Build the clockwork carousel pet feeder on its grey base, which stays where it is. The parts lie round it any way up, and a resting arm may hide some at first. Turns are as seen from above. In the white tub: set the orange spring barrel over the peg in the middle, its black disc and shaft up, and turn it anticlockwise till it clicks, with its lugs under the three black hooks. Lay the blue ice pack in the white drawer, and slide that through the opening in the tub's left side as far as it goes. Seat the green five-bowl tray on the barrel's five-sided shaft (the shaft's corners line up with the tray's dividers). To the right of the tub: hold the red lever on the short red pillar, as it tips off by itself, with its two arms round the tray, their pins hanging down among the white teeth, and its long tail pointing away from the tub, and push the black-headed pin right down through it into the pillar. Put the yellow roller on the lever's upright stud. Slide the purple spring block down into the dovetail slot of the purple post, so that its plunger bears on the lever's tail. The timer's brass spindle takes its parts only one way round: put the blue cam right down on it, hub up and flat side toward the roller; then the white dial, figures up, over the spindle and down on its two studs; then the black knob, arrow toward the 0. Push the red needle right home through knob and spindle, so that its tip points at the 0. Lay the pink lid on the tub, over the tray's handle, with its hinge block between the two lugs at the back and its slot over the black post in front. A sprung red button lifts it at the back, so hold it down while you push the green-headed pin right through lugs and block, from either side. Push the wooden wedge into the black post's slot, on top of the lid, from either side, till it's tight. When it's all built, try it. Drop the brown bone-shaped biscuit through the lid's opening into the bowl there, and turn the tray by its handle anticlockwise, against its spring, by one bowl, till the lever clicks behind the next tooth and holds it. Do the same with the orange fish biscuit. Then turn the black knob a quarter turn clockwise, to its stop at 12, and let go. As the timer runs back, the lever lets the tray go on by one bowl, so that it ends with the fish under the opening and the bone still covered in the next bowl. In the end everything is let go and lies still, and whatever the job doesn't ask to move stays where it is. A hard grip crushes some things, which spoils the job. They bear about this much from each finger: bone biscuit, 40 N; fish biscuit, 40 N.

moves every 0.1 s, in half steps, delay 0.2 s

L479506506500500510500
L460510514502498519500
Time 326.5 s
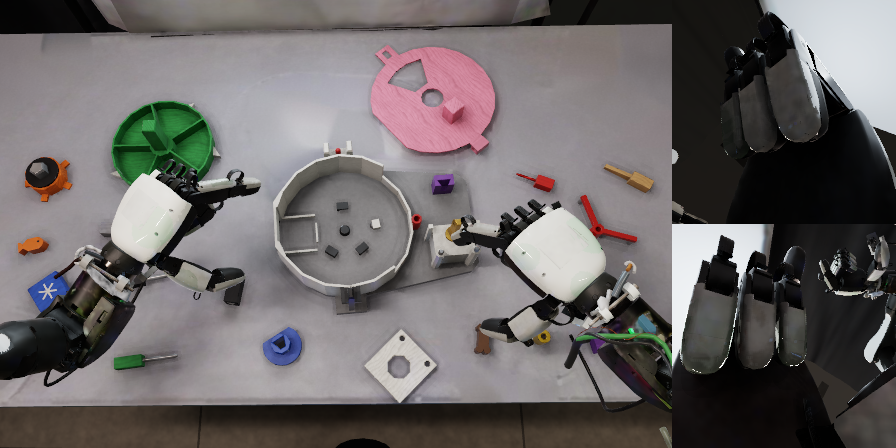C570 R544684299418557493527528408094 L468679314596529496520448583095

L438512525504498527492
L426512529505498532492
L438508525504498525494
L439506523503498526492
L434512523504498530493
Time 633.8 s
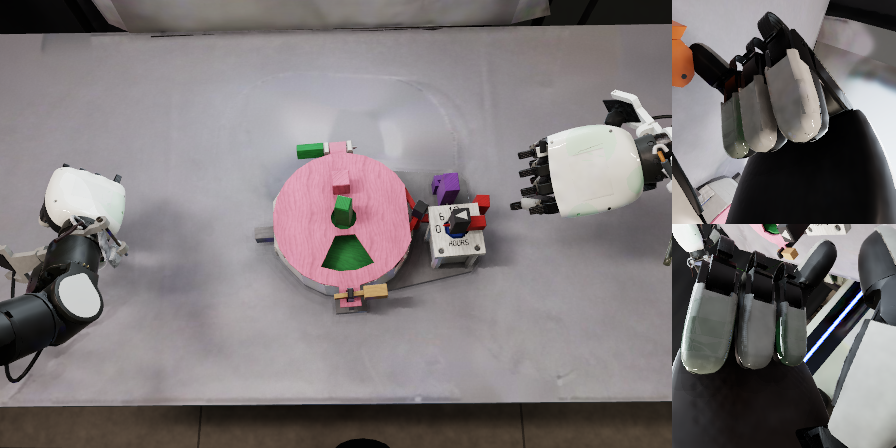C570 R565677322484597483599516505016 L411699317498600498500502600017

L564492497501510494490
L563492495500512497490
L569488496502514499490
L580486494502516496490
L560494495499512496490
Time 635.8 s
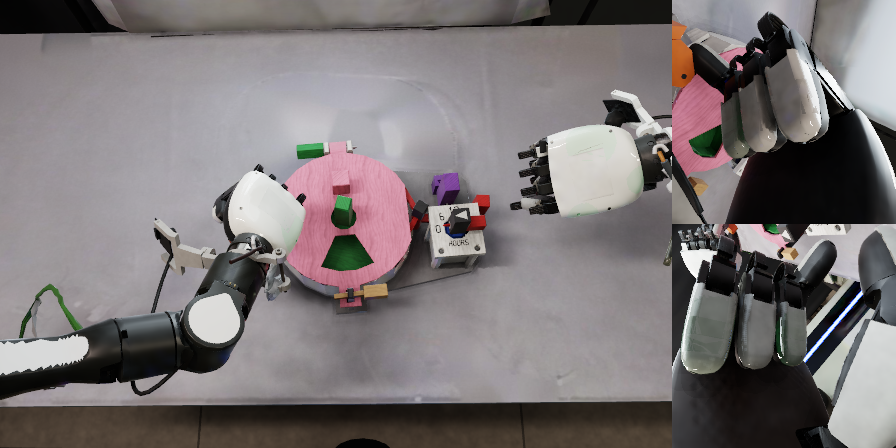C570 R565677322484597483599516505016 L470690313498600499543502590017

L562492494499514496490
L560492495500512497490
L566490496500514500490
L576488495499516498490
L565490494500514497490
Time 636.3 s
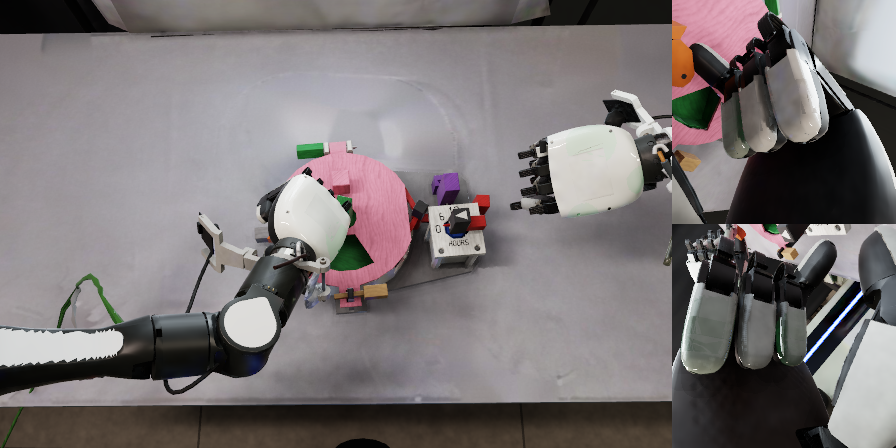C570 R565677322484597483599516505016 L483688312498600500552501586017

L552496494500510497490
L546498496500510500490
L541498500500508500490
L539498497499506498490
L527500499500506500490
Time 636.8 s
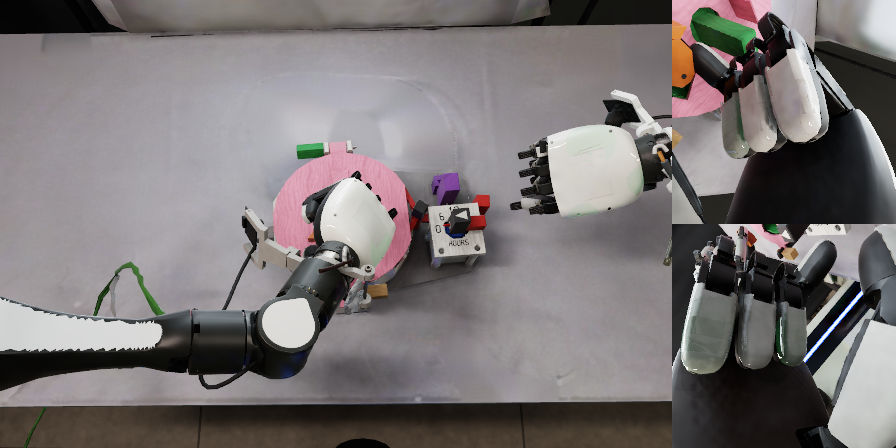C570 R565677322484597483599516505016 L497686311498600500561501579017

L520504499
L514508499
L512510498500502500490
L512510498
L508508501500502500490
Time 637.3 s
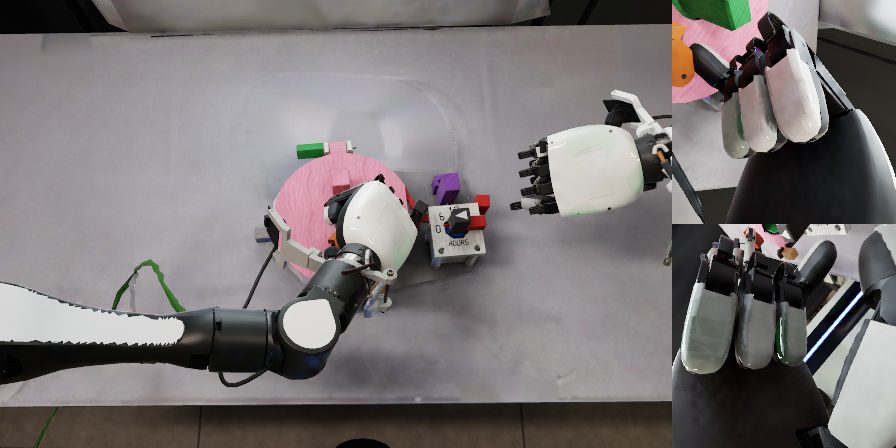C570 R565677322484597483599516505016 L501687311499600500563501578017

L504508502
L500510503
L498508501
hold
hold
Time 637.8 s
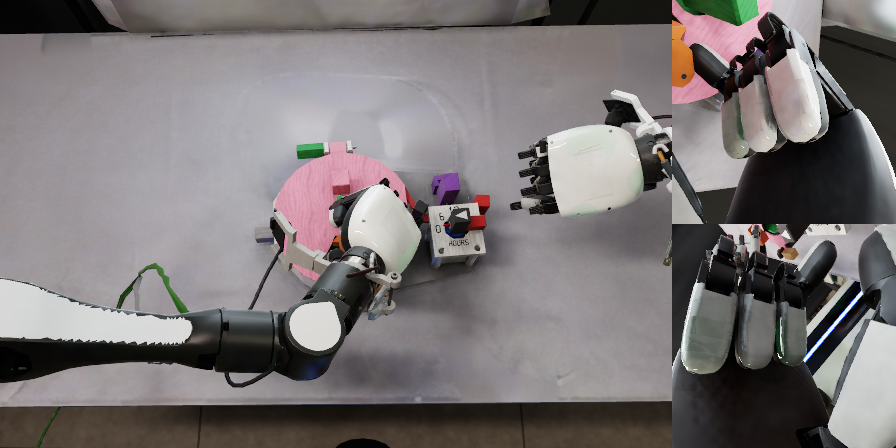C570 R565677322484597483599516505016 L502689311498600500564501577017

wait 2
L495500504
L494504505500502500490
L494508502499504498490
L493512503497504500490
L491512502
L493514503500502500490
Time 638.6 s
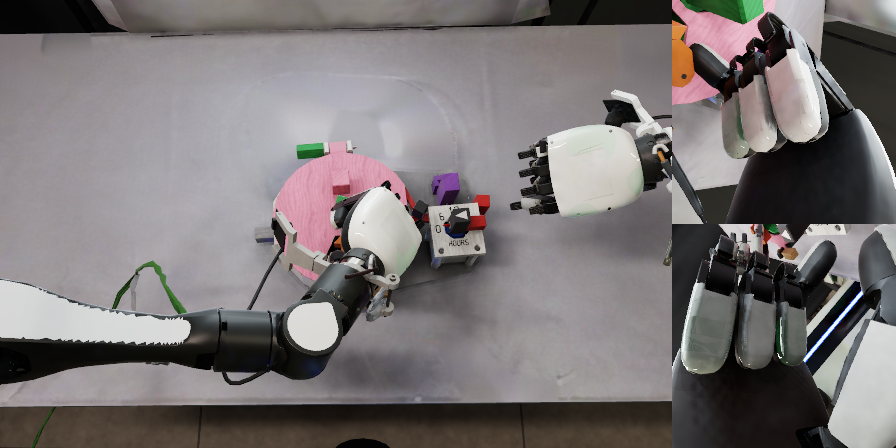C570 R565677322484597483599516505016 L503691311499600499566501575017

L497514500
L500514500
L500512500
L502510499
L502506499
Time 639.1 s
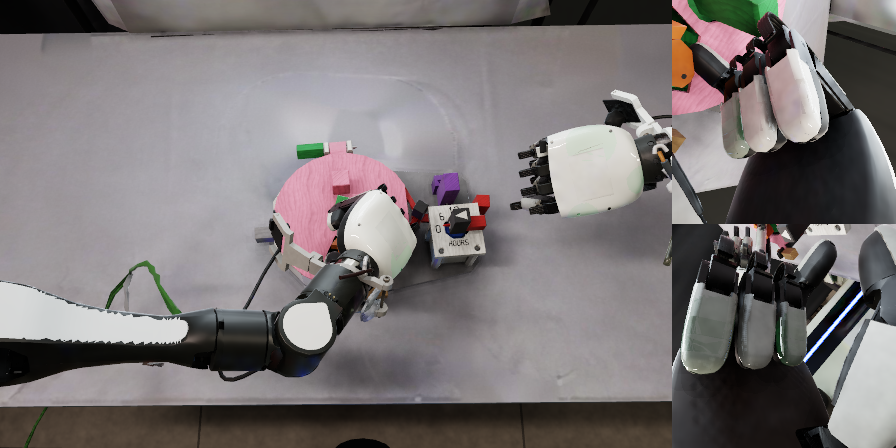C570 R565677322484597483599516505016 L502694311499600499566501575017

hold
hold
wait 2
L500498500500502500514
L500500500500502500513
L500500500500500500509
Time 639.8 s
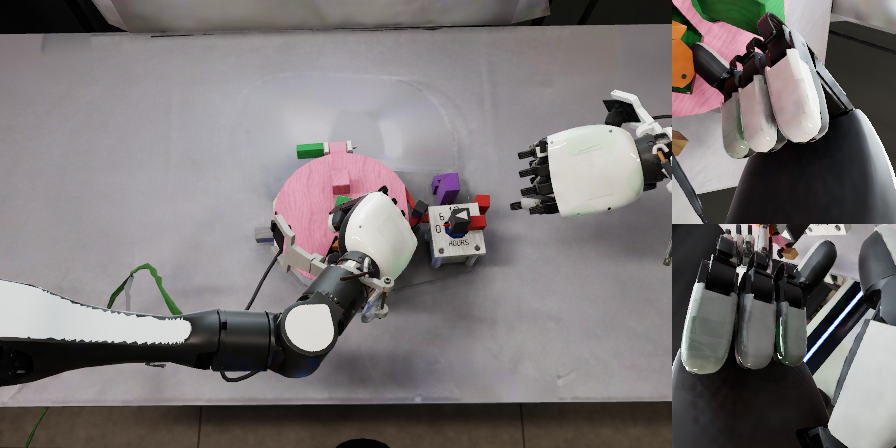C570 R565677322484597483599516505016 L502695311499600499567501575017

L499500498500500500505
L499500498500500500505
L500500500500500500505
L503486497500500500505
L505472496
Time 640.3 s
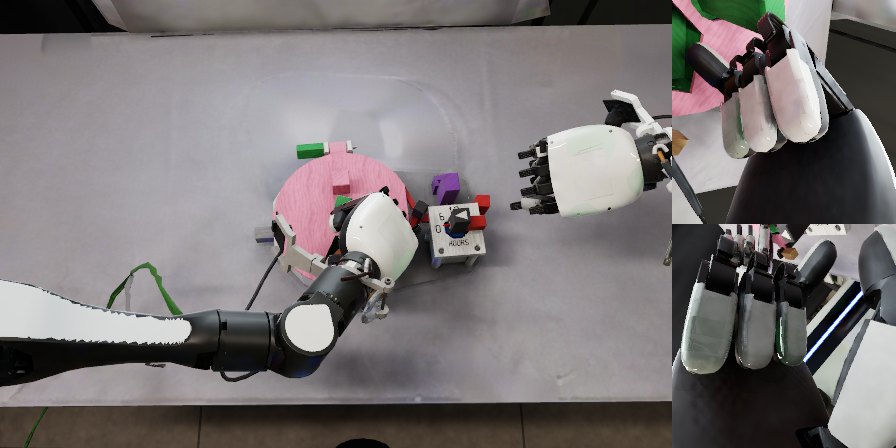C570 R565677322484597483599516505016 L502695311499600499567501574019

L507454497497502500500
L509442498497506500500
L502434509493512501514
L495430517491518502514
L492436525489524499516
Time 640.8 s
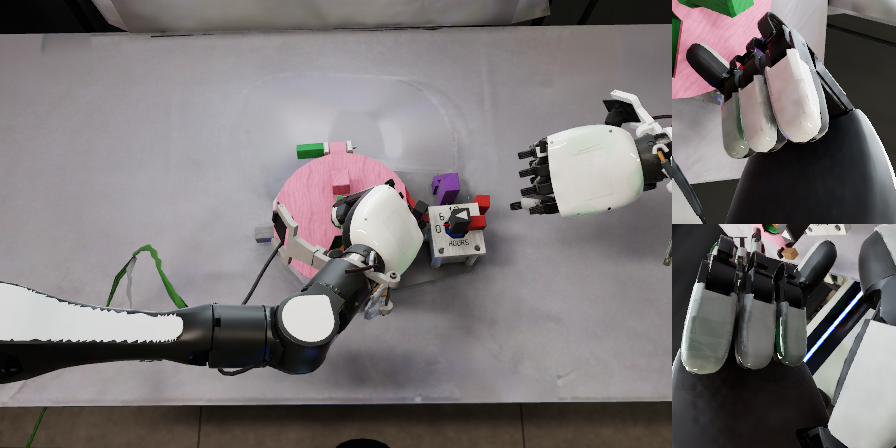C570 R565677322484597483599516505016 L503687311496600497570504572020

L491444528486528496512
L493464529484524493509
L493480529485520491507
L492492525487520493506
L495496519485518494505
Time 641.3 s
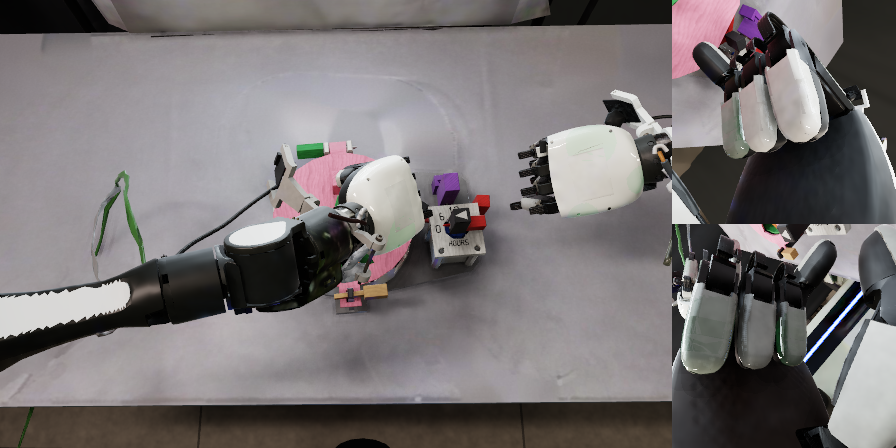C570 R565677322484597483599516505016 L502674316491599490587512547032

L495498517485516497505
L498498517485518497505
L498500517483522498505
L497502518482524499505
L498500520482528499505
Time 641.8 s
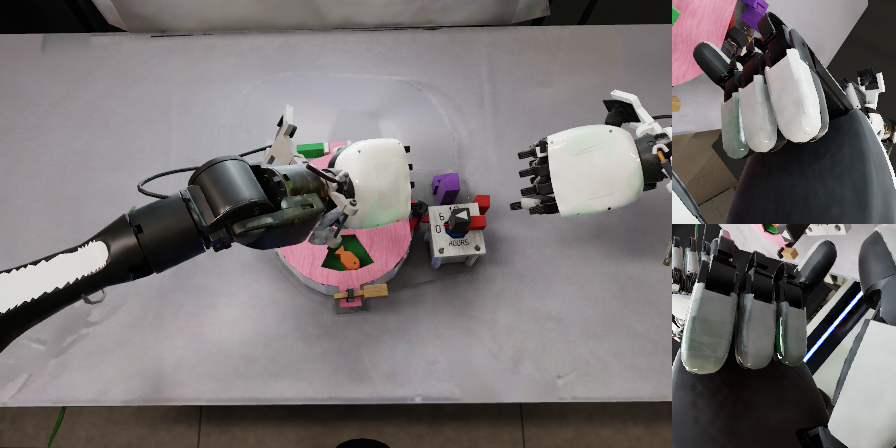C570 R565677322484597483599516505016 L500675321488598484595516526033

L501498520482530499505
L502500522480532498500
L502502524482534499500
L503502513487520500500
L505506509490514500500
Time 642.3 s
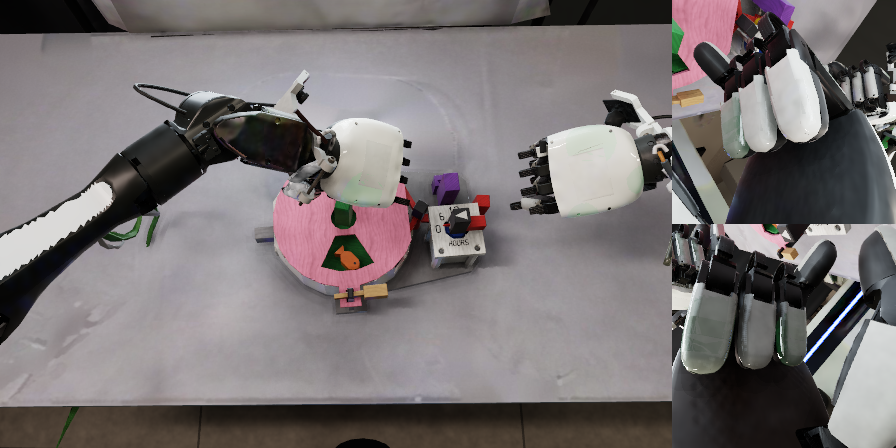C570 R565677322484597483599516505016 L498675327481595476598519496033

L505508509492516499500
L503510510492516499500
L502510512493512501500
L502510509493512501500
L505510509494514499500
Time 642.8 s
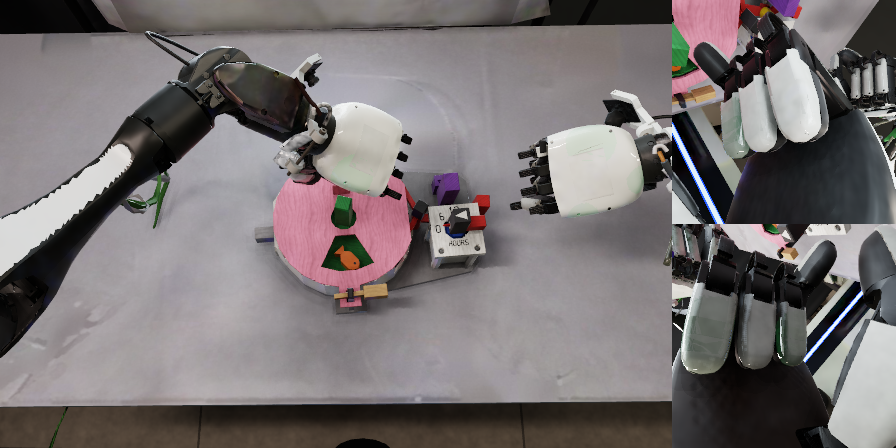C570 R565677322484597483599516505016 L498676330478594473597518483033

L503508507494512499500
L503506503496506501500
L504502499
L504500499
hold
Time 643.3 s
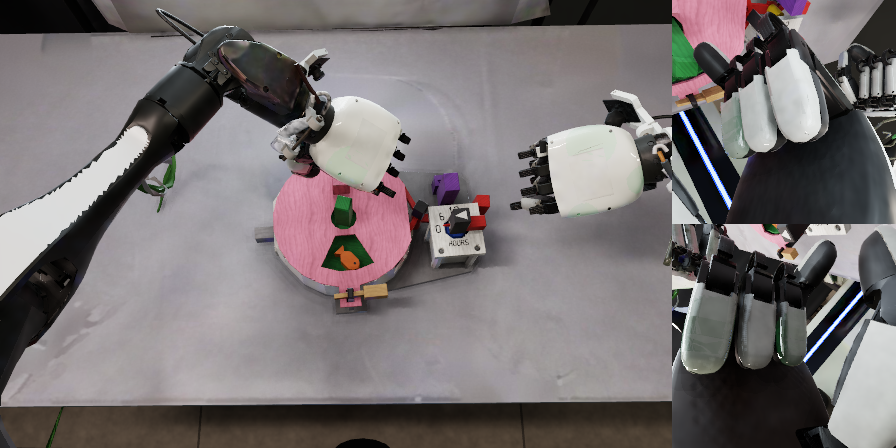C570 R565677322484597483599516505016 L498678332476593472595518476033

hold
hold
hold
L507506489
L509512480502502499500
L511522473
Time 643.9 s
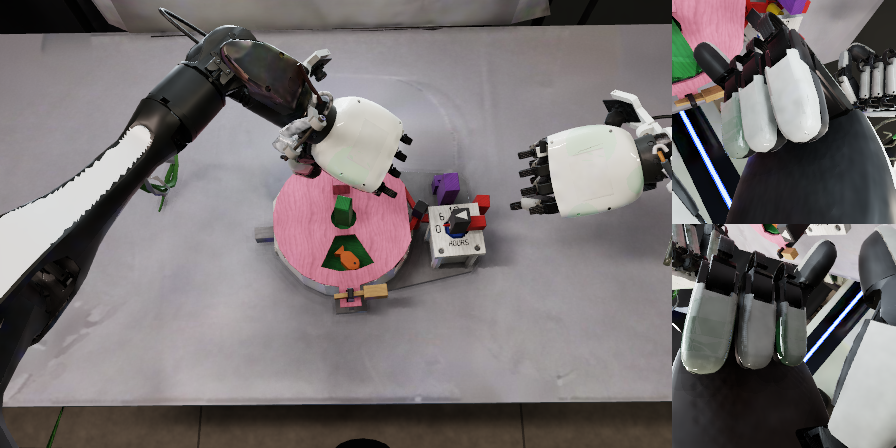C570 R565677322484597483599516505016 L499678332476593472595518476033

L510524471502502499500
L505520478
L499518486
L495516491
L495516491
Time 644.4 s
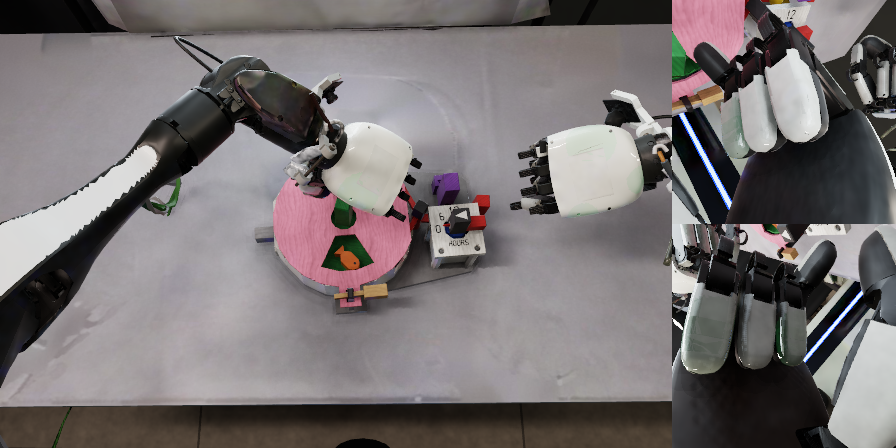C570 R565677322484597483599516505016 L502683326476593473595517474033

L497514493500502500500
L497514493
L495516494
L495514494
L496508498
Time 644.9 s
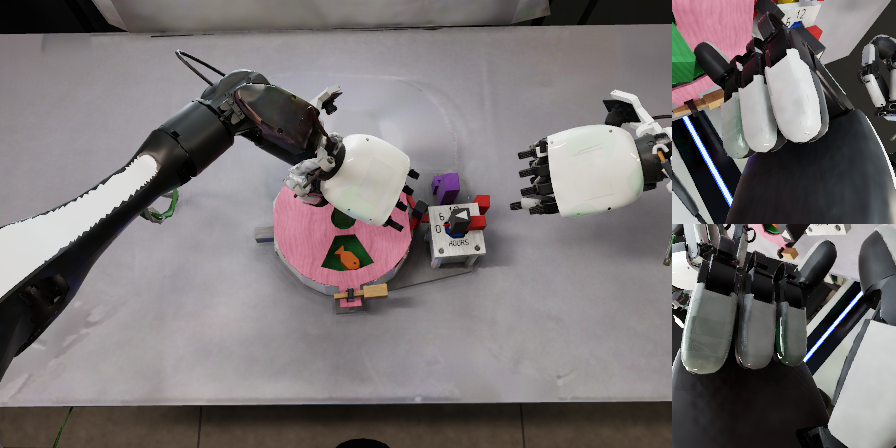C570 R565677322484597483599516505016 L501686324476593474595517473033

hold
L498500501500498500464
L500500500500500500464
L498500501500500500479
L498500501500500500484
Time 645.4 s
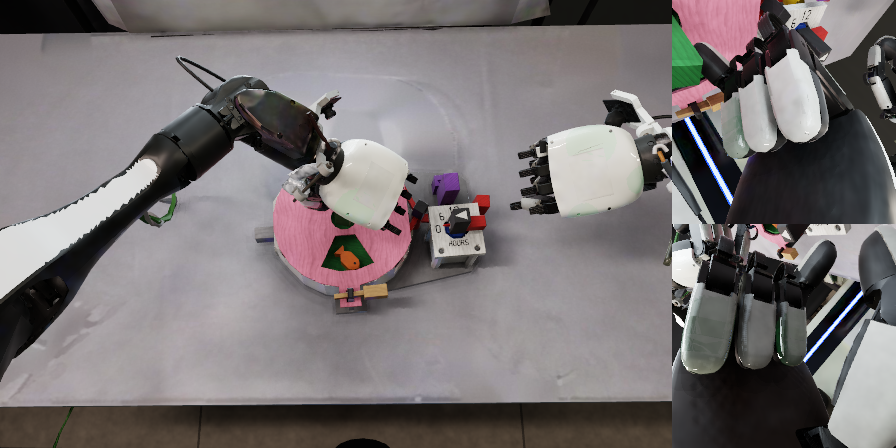C570 R565677322484597483599516505016 L501687324476593473595517473019

L500500500500500500484
L500500500500500500484
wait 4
L500500500500492500490
L497500500500482500490
L496500501501472502490
L497502500501466502490
L498500501502462499490
